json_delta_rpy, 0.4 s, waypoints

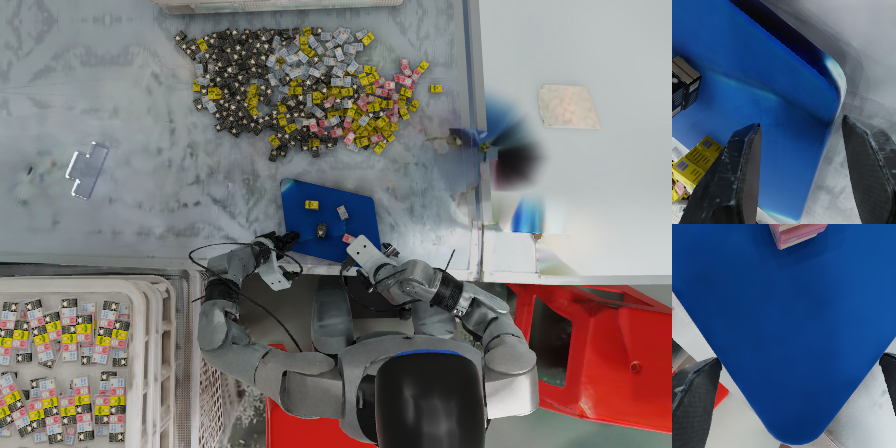R 173 19 24, 29 18 -94, 68 -73 7, 70. L 225 201 20, 27 -49 -83, -19 82 -54, 33. Camera 195 102 1097, 5 -1 -100, -3 -100 0

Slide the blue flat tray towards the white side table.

{"right": {"position": {"x": -0.1, "y": -18.0, "z": 2.6}, "rotation": {"roll": 1.3, "pitch": 0.4, "yaw": 3.5}, "grip": 0.83}, "left": {"position": {"x": -7.0, "y": -30.3, "z": 2.8}, "rotation": {"roll": -1.4, "pitch": -0.1, "yaw": -10.9}, "grip": 0.39}}
